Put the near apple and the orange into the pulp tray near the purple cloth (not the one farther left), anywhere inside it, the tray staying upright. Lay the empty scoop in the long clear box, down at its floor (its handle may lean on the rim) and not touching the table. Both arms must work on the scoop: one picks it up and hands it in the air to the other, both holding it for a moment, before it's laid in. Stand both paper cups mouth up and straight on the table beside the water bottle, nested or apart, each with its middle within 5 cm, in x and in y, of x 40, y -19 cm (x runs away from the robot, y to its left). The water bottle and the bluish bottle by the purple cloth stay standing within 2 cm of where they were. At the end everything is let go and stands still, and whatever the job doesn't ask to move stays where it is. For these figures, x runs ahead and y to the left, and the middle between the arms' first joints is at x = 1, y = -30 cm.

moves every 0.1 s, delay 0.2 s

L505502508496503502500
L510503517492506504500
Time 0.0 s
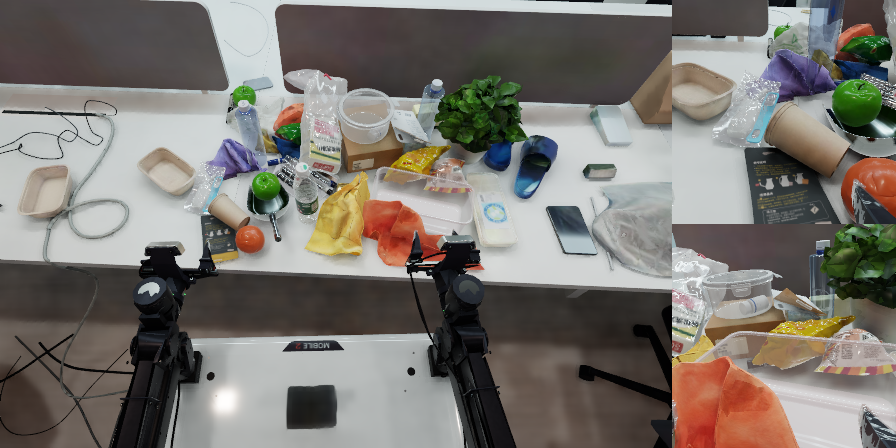C558 R558690364491502600599511509088 L416696360501517599600495500088

L515498525491510506500
L518494530492512507500
L519495533491514508500
L519497533490514508500
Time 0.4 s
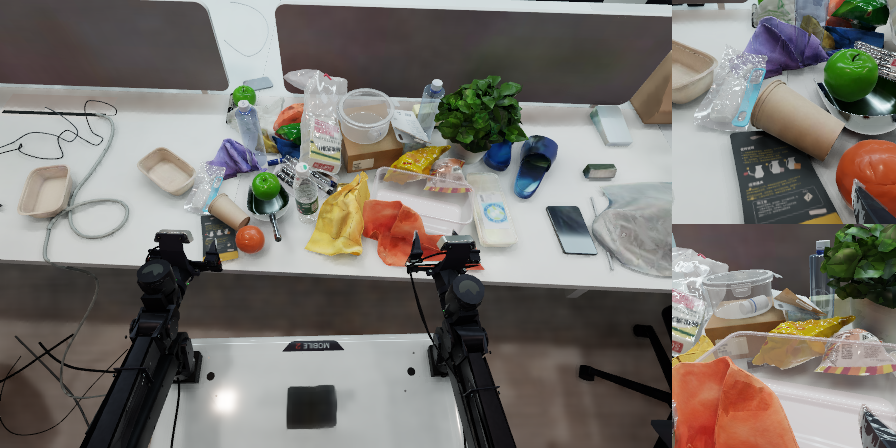C558 R558690364491502600599511509088 L420701366507533594600499493088

L520498532489513508500
L520501530488513508500
L519504529486513508500
L519506529485513508500
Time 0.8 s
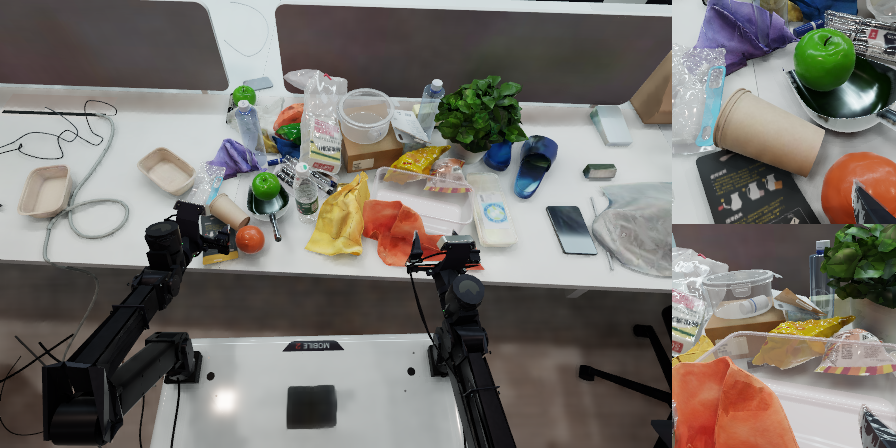C558 R558690364491502600599511509088 L426701378519549585597505476088

L519506528486514507500
L519507527485514507500
L520508527485513508500
L520509527485513508500
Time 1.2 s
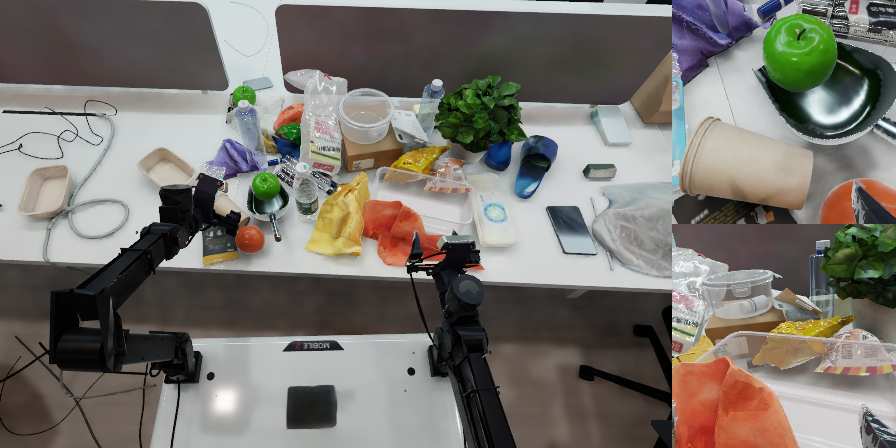C558 R558690364491502600599511509088 L432703390527566570591506460088

L513507515490509505500
L512508515490509505500
L516508521489510505500
L514507518491509504500
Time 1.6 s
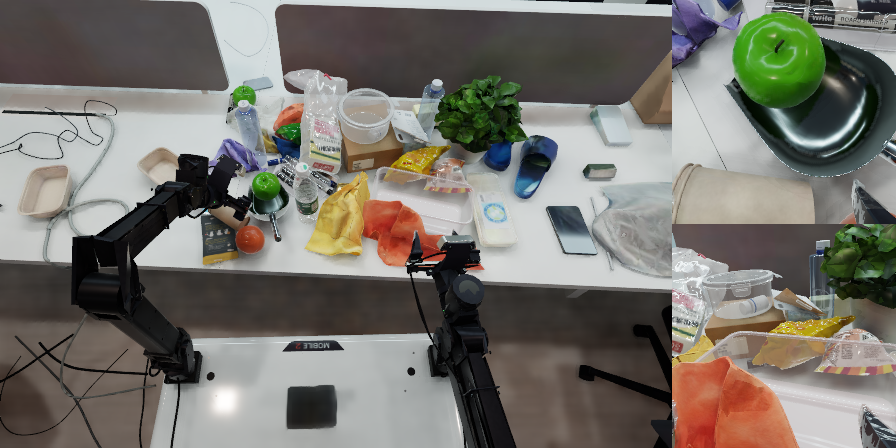C558 R558690364491502600599511509088 L437706400529579554585505447088

L512507512491508504500
L511506513492507504500
L512506513492507503500
L509505509493505503500
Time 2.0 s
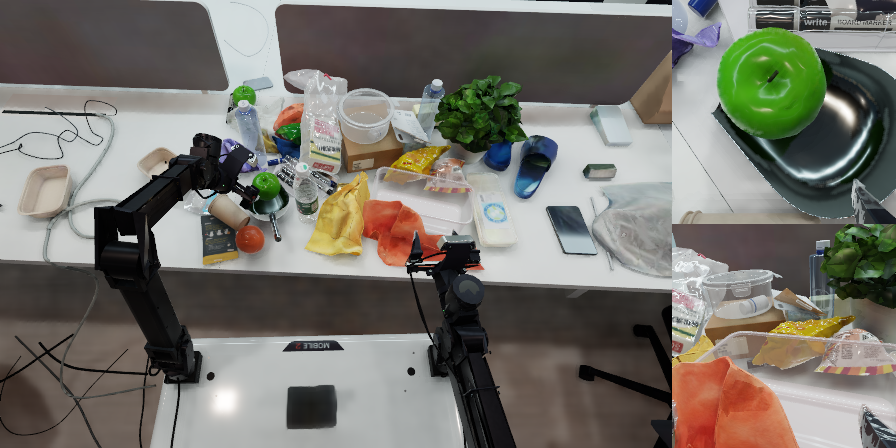C558 R558690364491502600599511509088 L442709410530586541578502437088

L507503505495504502500
L506502503496504502500
L505501504497503502500
L505501504497503501500
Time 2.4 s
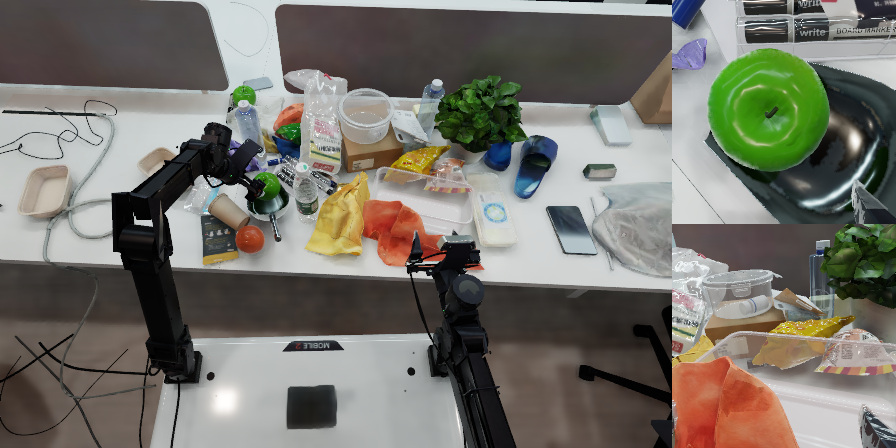C558 R558690364491502600599511509088 L444711413530589534575500434088

L504501503497503501500
L504501503497503501500
L505501503497503501500
L505500501498502501500
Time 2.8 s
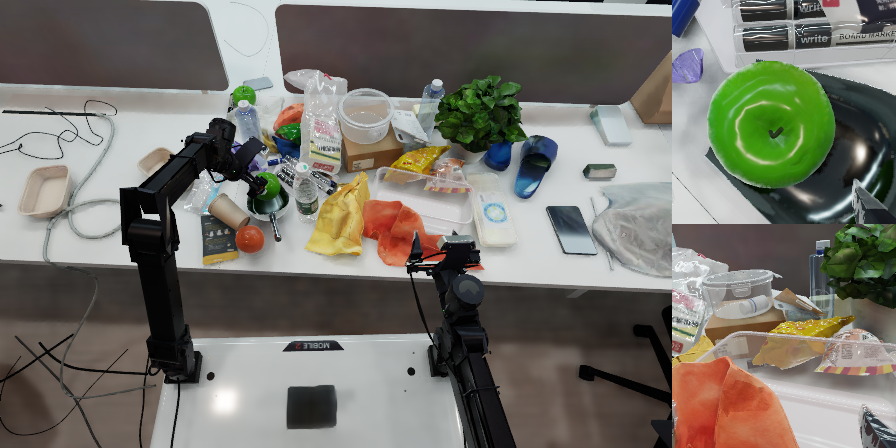C558 R558690364491502600599511509088 L445712416529591530573499431088

L503499498
L502498498
L501498499
L501498498
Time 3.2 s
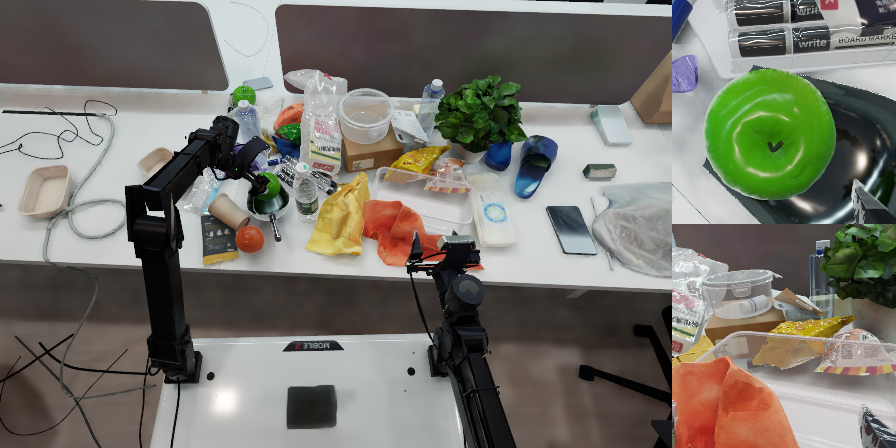C558 R558690364491502600599511509088 L446713417529592528572498431088

L501498498
L501498499
L500498499
L500498500
hold
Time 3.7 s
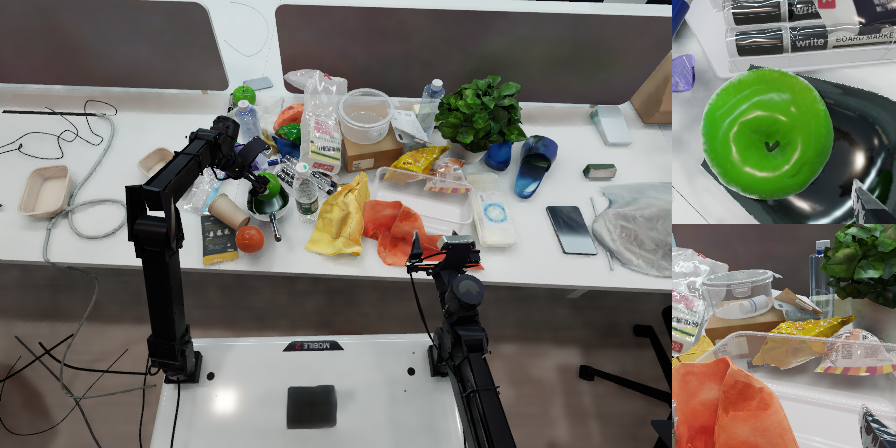C558 R558690364491502600599511509088 L446713417529592527572498430088

L504504503
L508510507
L510517509
L508521508
L506518507
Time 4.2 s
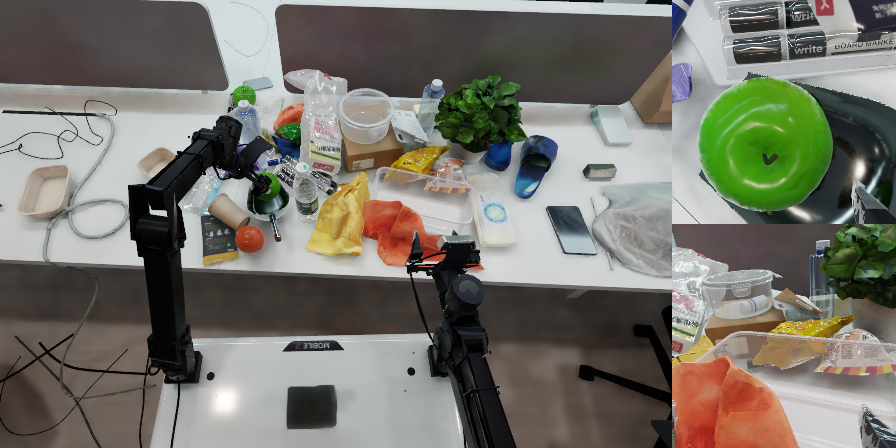C558 R558690364491502600599511509088 L448715418529592527571498430088

L504515506
L503512504
L502510503
L503510503
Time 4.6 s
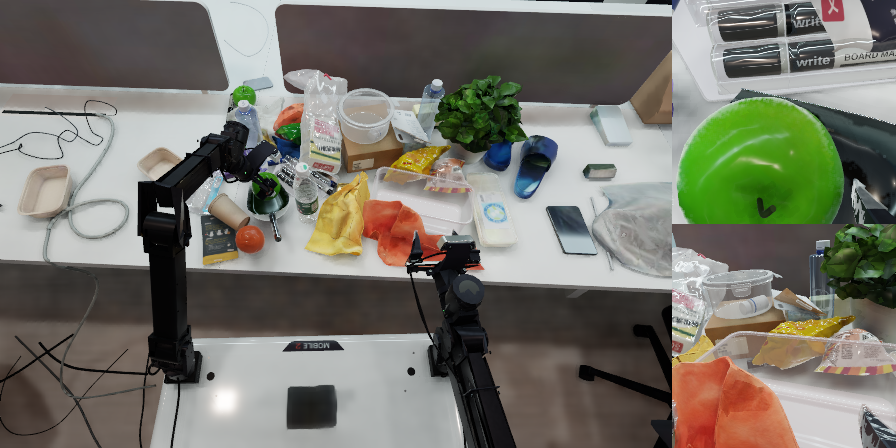C558 R558690364491502600599511509088 L450720420529592527571498430088

L503511503
L503511503
L503510503
L502508502
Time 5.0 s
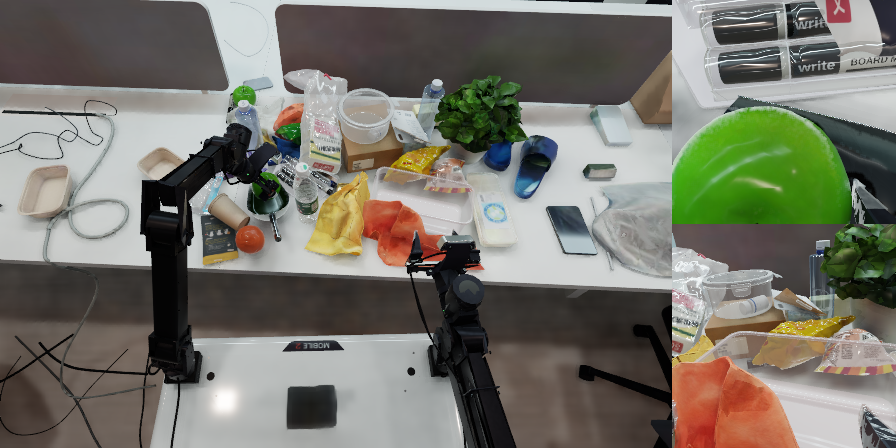C558 R558690364491502600599511509088 L451723421529592527571498430088

L501506502500499500460
L500504501500499500460
L500504501499499500460
L500504501499499500460
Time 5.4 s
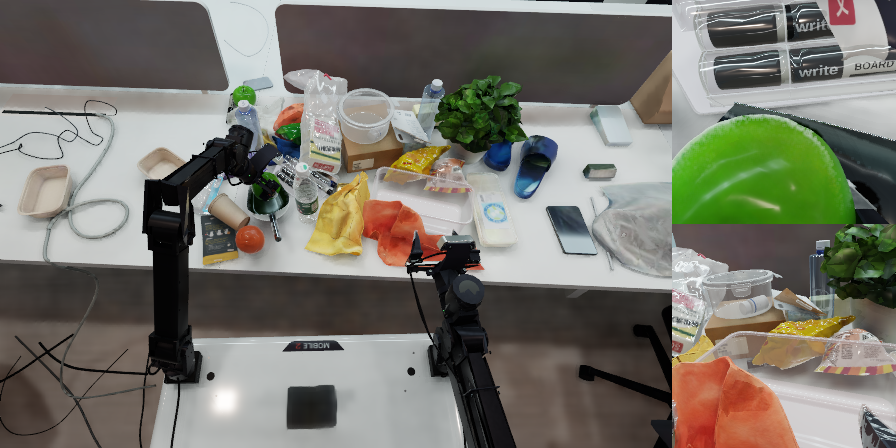C558 R558690364491502600599511509088 L452724421529592527571499430078

L500504501500500500460
L500503500500500500460
L500503500
L499503500
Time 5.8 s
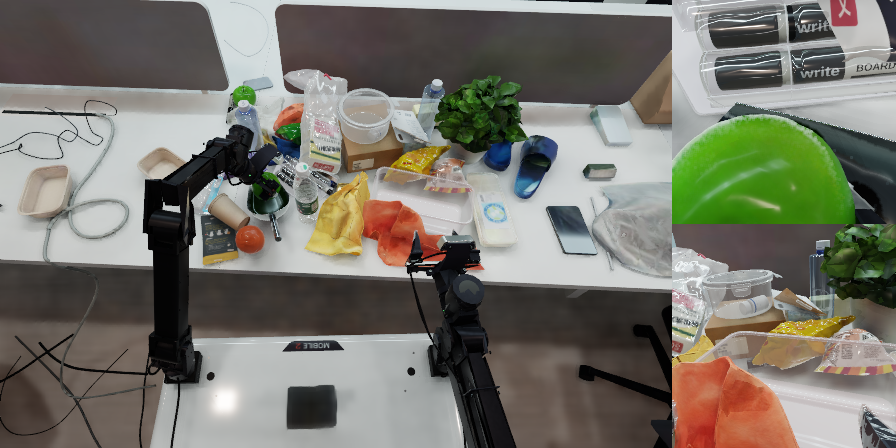C558 R558690364491502600599511509088 L452724421529592527571498430077

L499503500
L499502500
L499502499
L500502499
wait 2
L498492499500497500490
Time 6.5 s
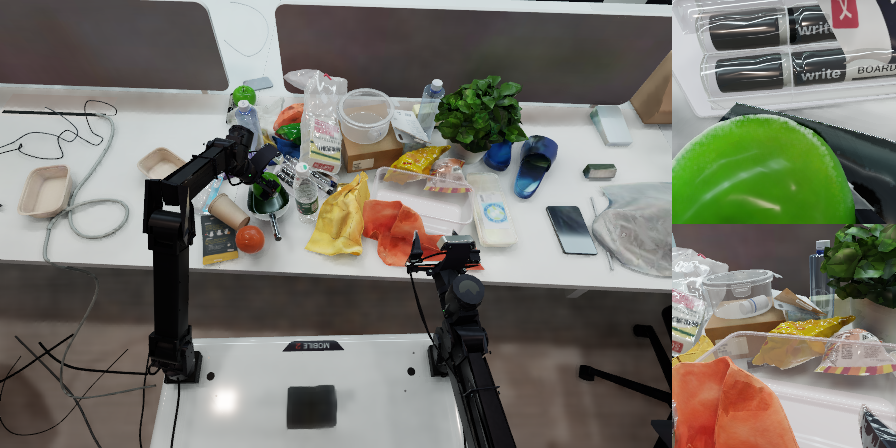C558 R558690364491502600599511509088 L452725422529591528571498430077

L498482498501495500490
L495464497502490500490
L494446496503488499490
L484438500505484497490
L474440505506481497490
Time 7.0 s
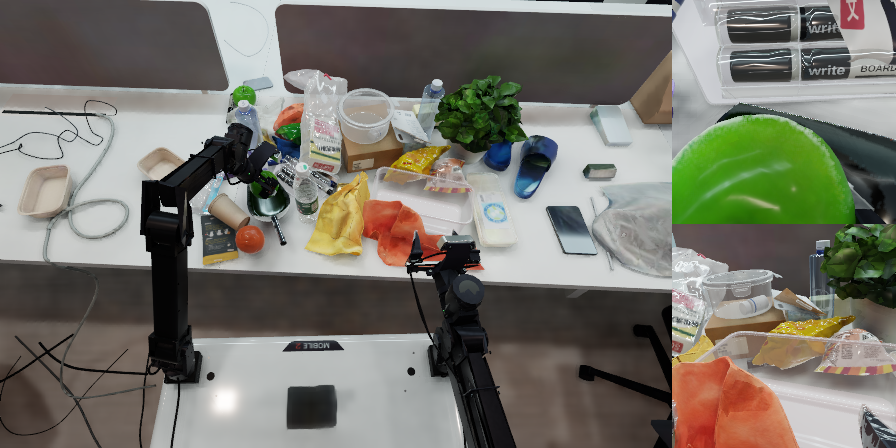C558 R558690364491502600599511509088 L450720421526592530577499436077

L464459509505482498490
L461473510505485498490
L463482510504488498490
L465485511505490498490
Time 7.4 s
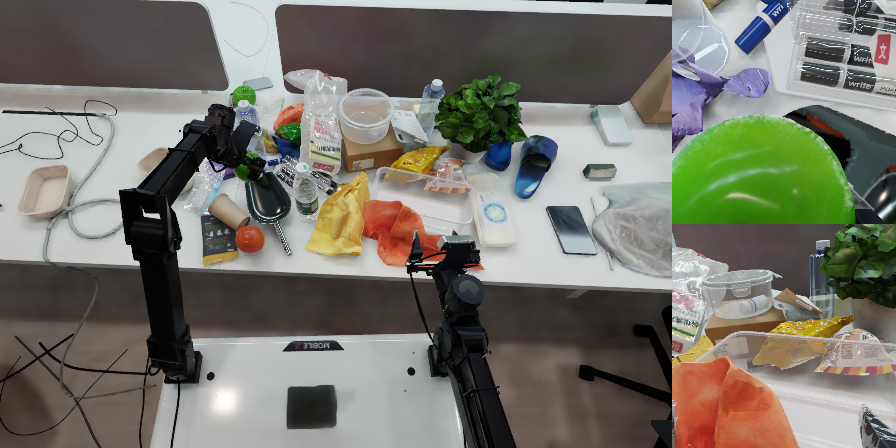C558 R558690364491502600599511509088 L441704423520590539588501453077

L465486513506491498490
L464486514506491498490
L464487514506491498490
L465489514506491498490
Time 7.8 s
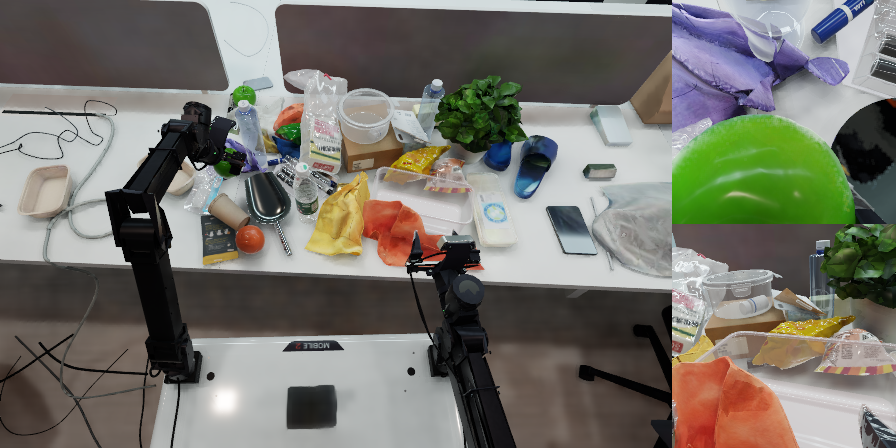C558 R558690364491502600599511509088 L424703426514588544595501467077

L465490515506491498490
L465490515506491498490
L464489515506491498490
L465489516506492498490
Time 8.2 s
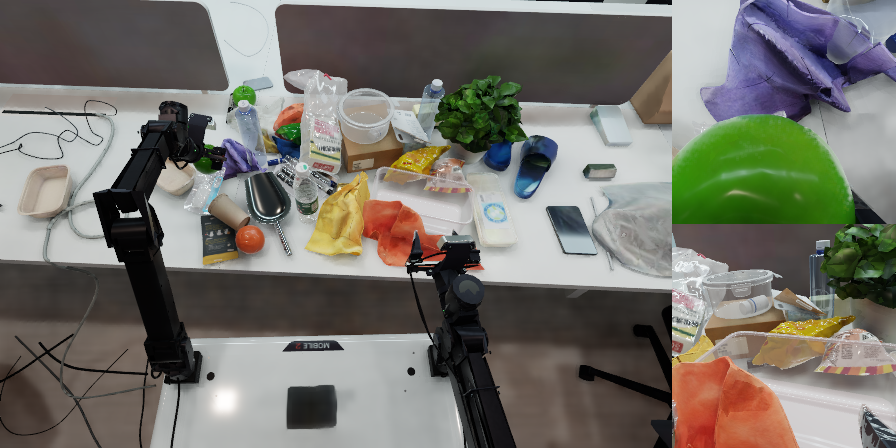C558 R558690364491502600599511509088 L412703430509587548598501478077

L465490516506492499490
L465490515506491499490
L464489515506491499490
L462489515506491499490
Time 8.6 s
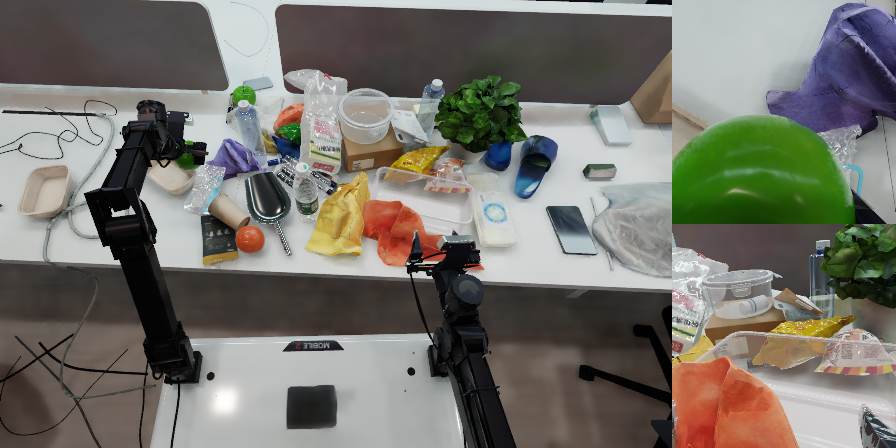C558 R558690364491502600599511509088 L398704434504585552599501490077

L462489515506491499490
L463489514505491499490
L466497513504491499490
L468506511502492499490
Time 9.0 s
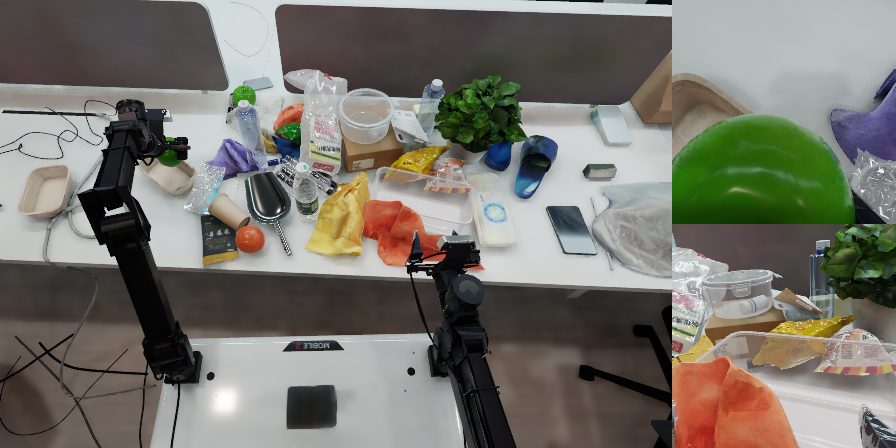C558 R558690364491502600599511509088 L383705438498583555600500502077

L470510510501493499490
L480513508500495499490
L490513505499497500490
L496511503499499500490
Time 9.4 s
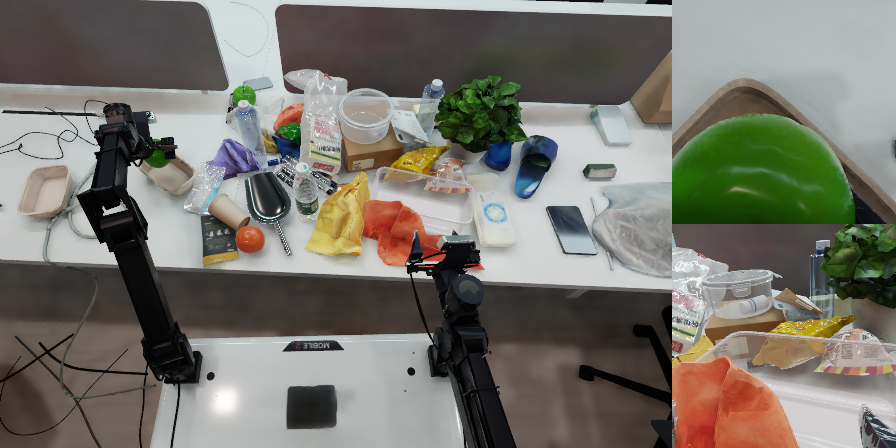C558 R558690364491502600599511509088 L370712441494584554599499513077

L498507504500500500490
L497501505501499500490
L498498505
L498497504501500501490
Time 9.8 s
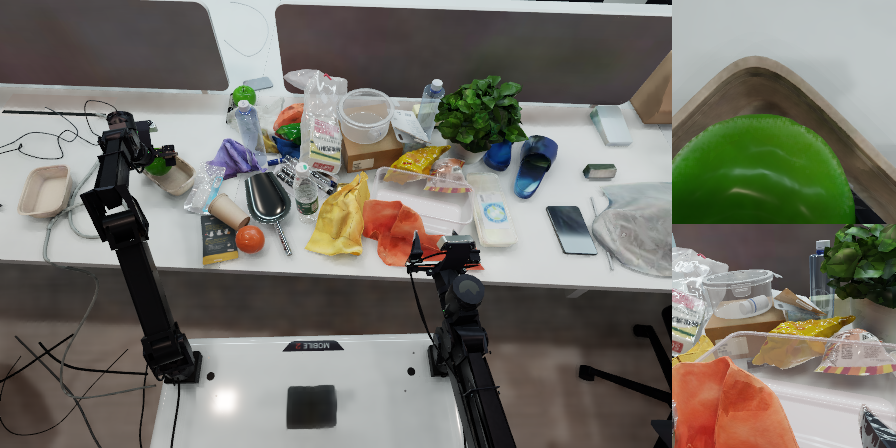C558 R558690364491502600599511509088 L369720441494586550599499514077

L499497504
L499497502
L500497502501500500490
L500497503
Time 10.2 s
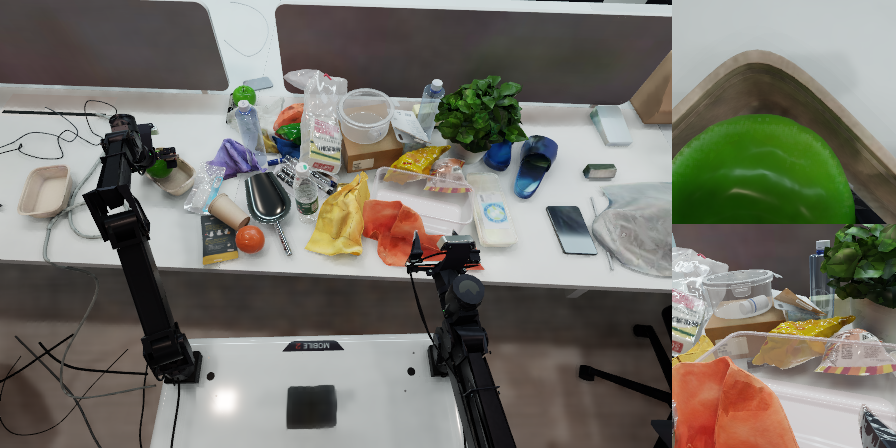C558 R558690364491502600599511509088 L369723441493587549599499515077

L500497502
L500496502
L500495502
L500495501
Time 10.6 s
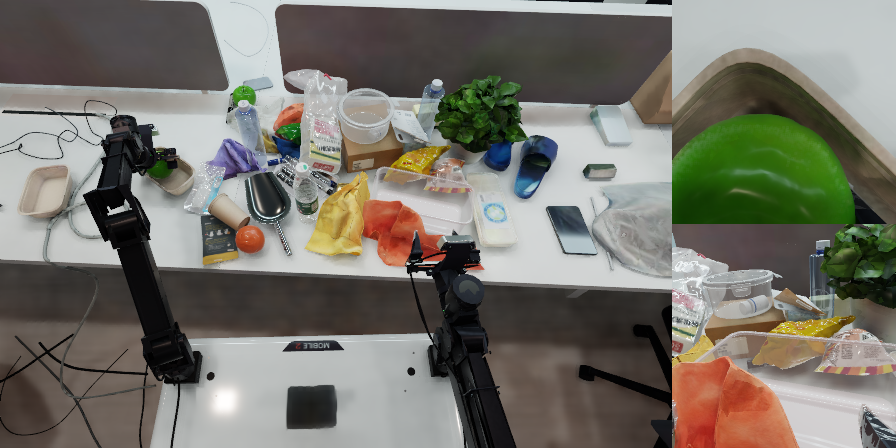C558 R558690364491502600599511509088 L369724442493587549599499515077

L500495501
L500495501
L500496501
L500496501
L500496501
L500497501
L500497500
L500498500
L500498501
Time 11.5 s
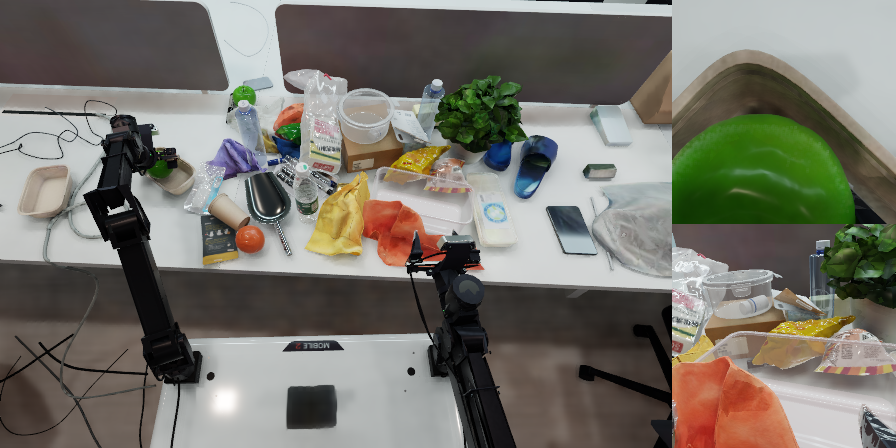C558 R558690364491502600599511509088 L369723442493587549599499515077

L500498501
hold
hold
hold
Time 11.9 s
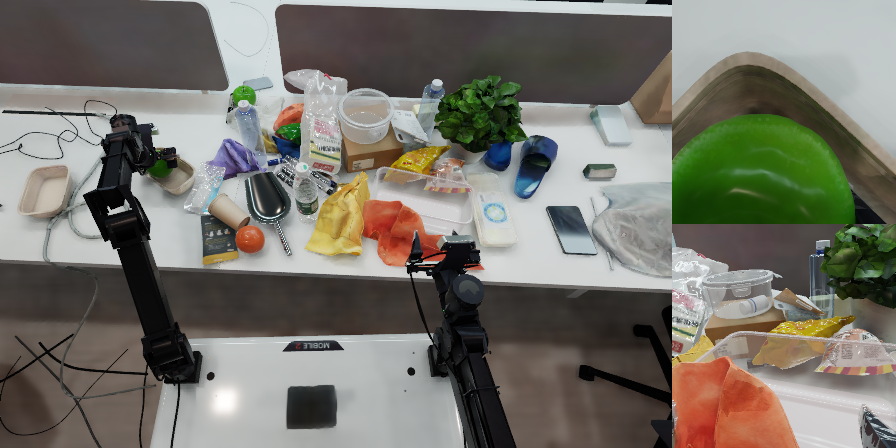C558 R558690364491502600599511509088 L369723442493587549599499515077

L500500500500500500514
L500499500500500500512
L500499500500500500510
hold
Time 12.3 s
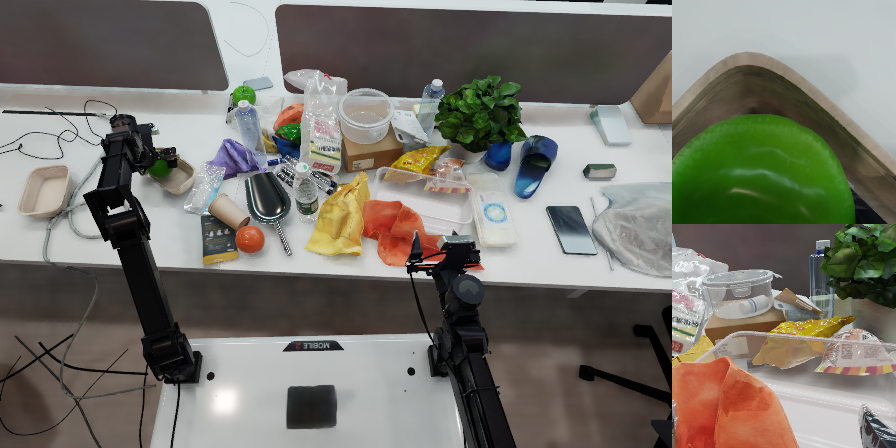C558 R558690364491502600599511509088 L369723442494586550599499515086

L500502499
L500502499
L500501499
hold
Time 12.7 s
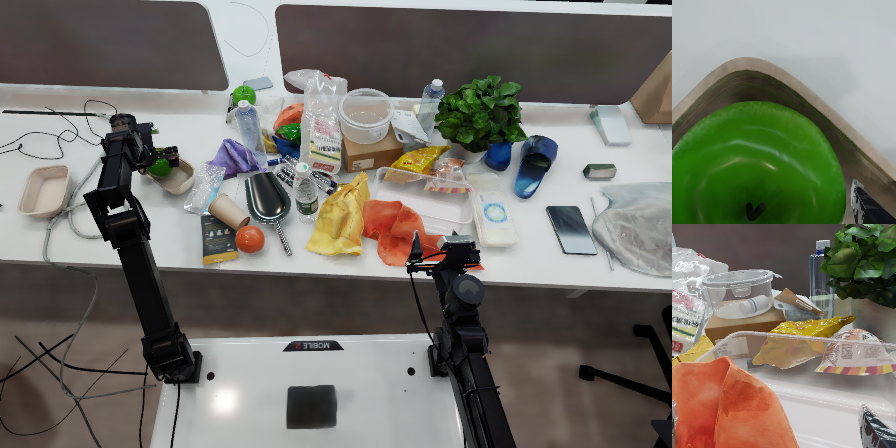C558 R558690364491502600599511509088 L369723442494586550599499515087

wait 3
L500491499501500500500
L500481498503500500500
L502463495505501500500
L504450494508501500500
L513459486506502499500
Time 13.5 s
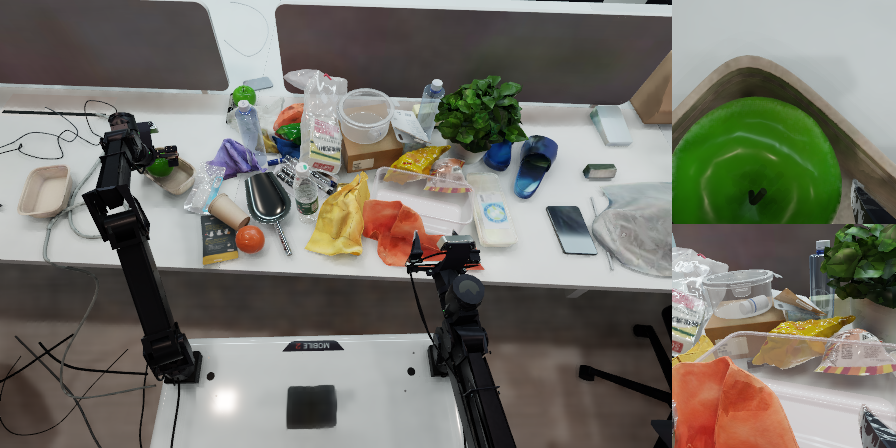C558 R558690364491502600599511509088 L369719442493586551599499515087

L520474479503502499500
L523485478501503500500
L527491479501503500500
L527494478501503500500
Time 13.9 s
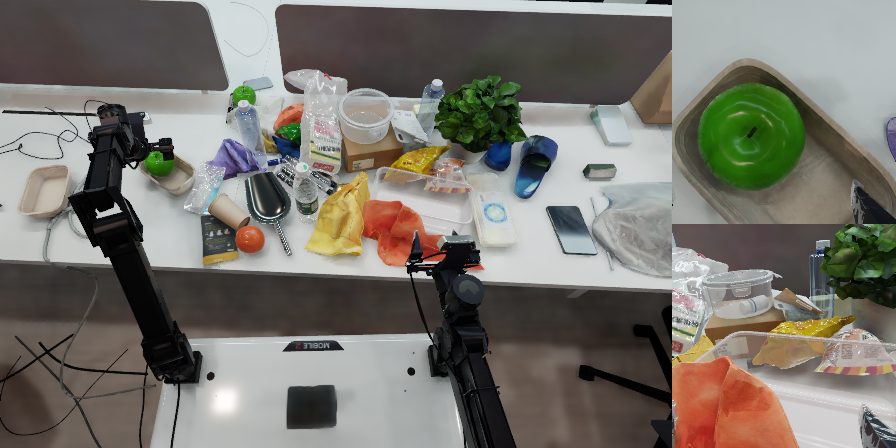C558 R558690364491502600599511509088 L374706435494584555599498514087

L527497476500503501500
L526498476499503501500
L527498476499503501500
L527499476500503501500
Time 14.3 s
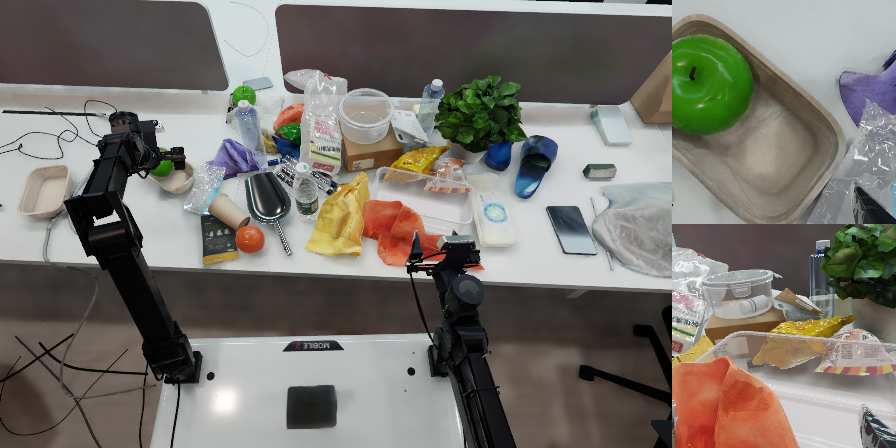C558 R558690364491502600599511509088 L385705425497585553600498510087

L527499475500503500500
L526499476499503500500
L526499476499503500500
L527500475499503501500
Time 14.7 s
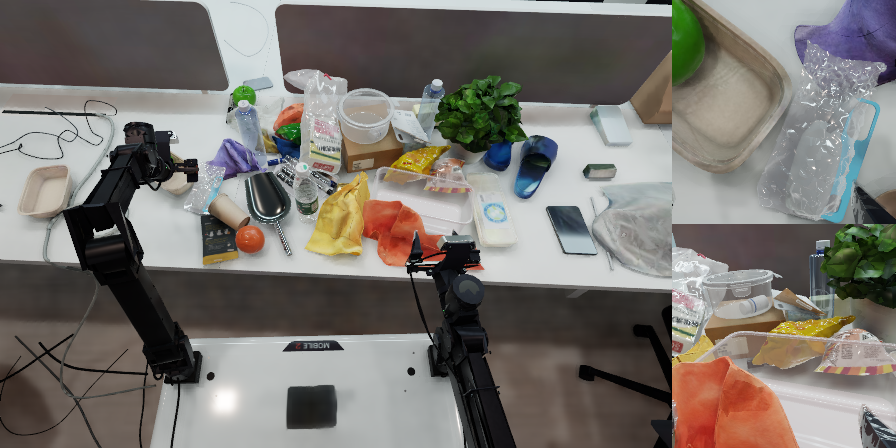C558 R558690364491502600599511509088 L396704415499586551600498505087

L527501474499502501500
L527501475499502501500
L526501475498502500500
L526502475498502500500
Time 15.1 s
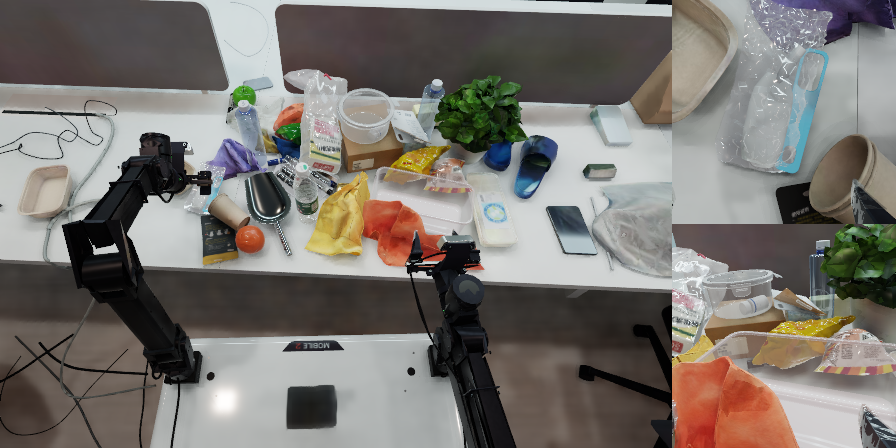C558 R558690364491502600599511509088 L407704405500587549600499501087

L527504473498502500500
L527506472498502500500
L526506473498502500500
L526506473498502500500
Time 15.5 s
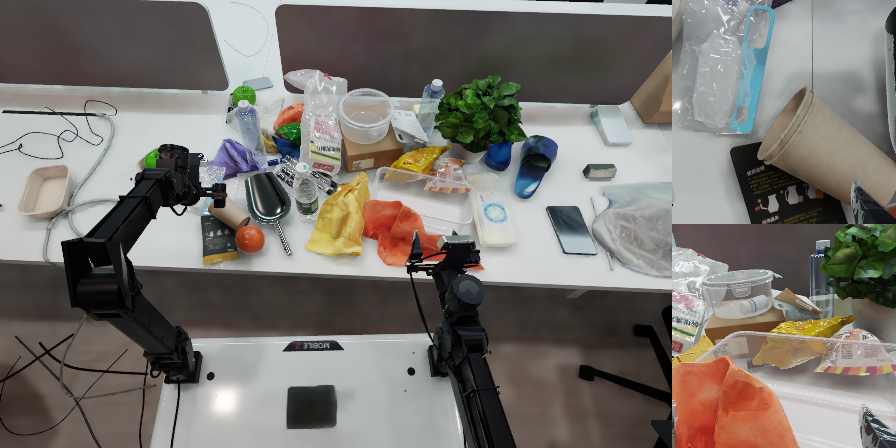C558 R558690364491502600599511509088 L417704395502588547600499498087

L526508473
L525509473499501501500
L525509474499501501500
L523508477500501500500
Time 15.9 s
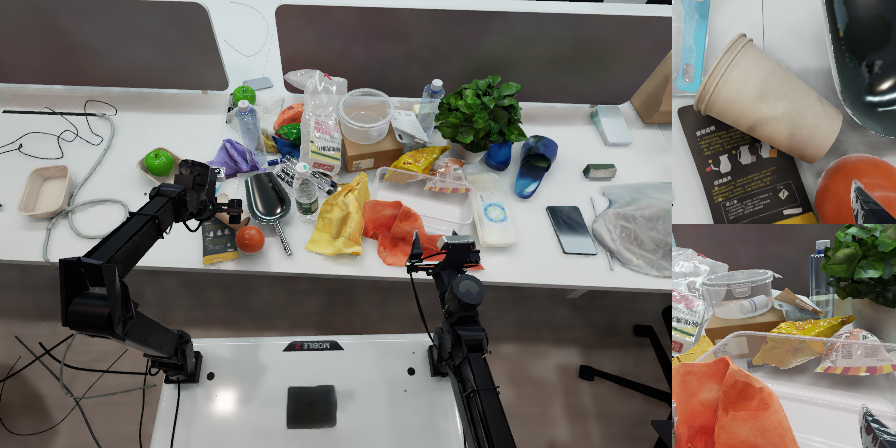C558 R558690364491502600599511509088 L428706385503589545600499494087

L519508481
L515507485500500500500
L512505489
L510504491
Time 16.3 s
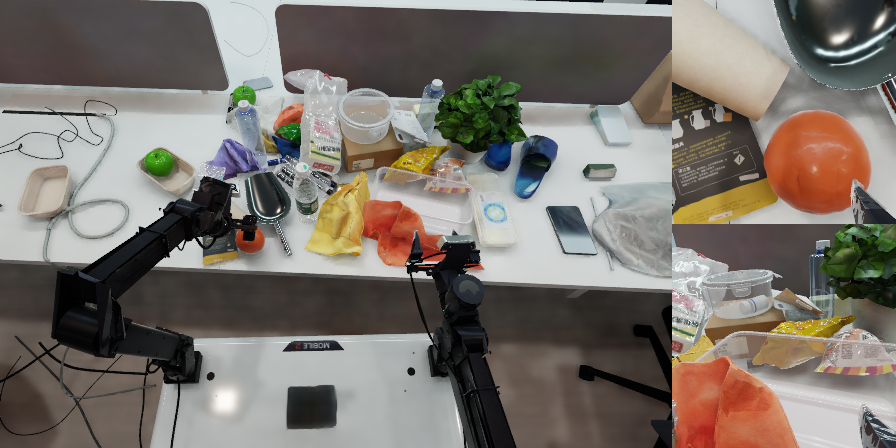C558 R558690364491502600599511509088 L437709376504590544600500492087

L507504493
L506504494500500501500
L505504495
L505504495
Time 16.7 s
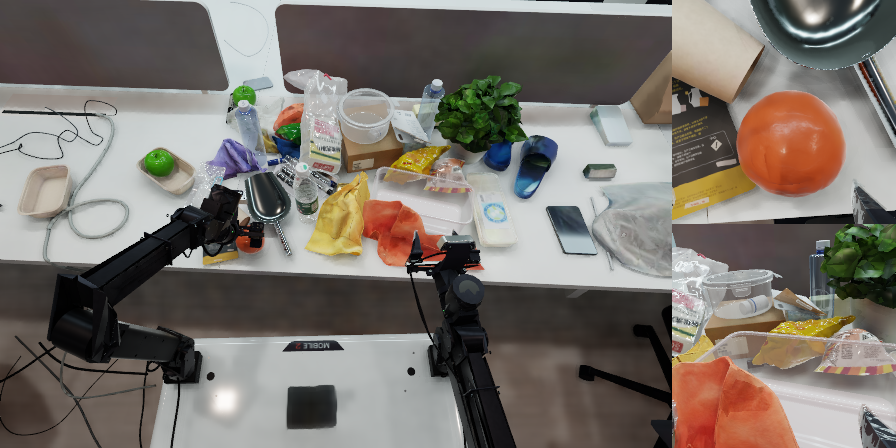C558 R558690364491502600599511509088 L441710372504590544600500491087

L504503495
L504503496500501500500
L503503497
L502503498
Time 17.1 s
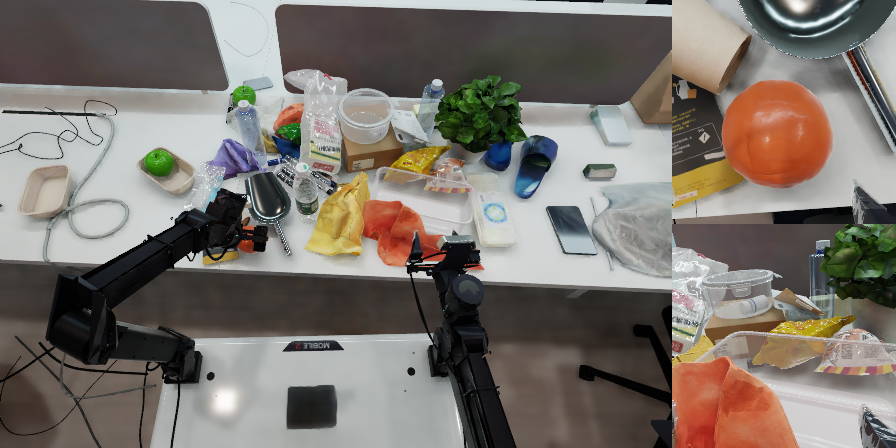C558 R558690364491502600599511509088 L443711370504590544600500491087

L501502500
hold
hold
L501509505
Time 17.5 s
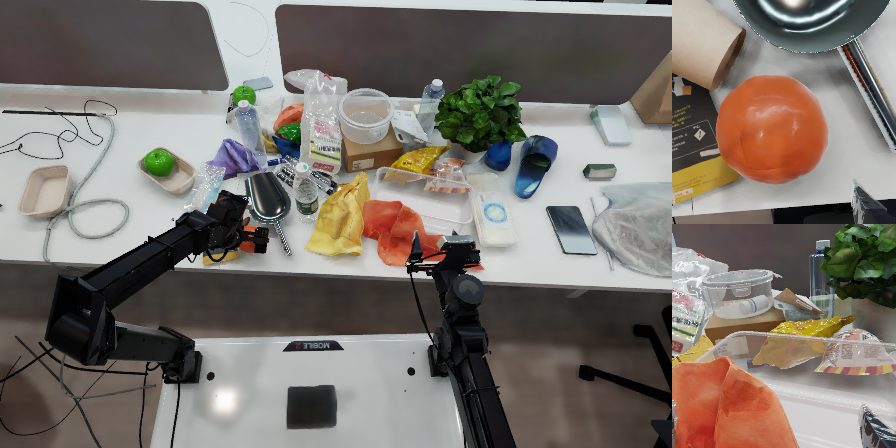C558 R558690364491502600599511509088 L444711370504590544600500490087

L501516508
L502521511
L502519512
L503516511
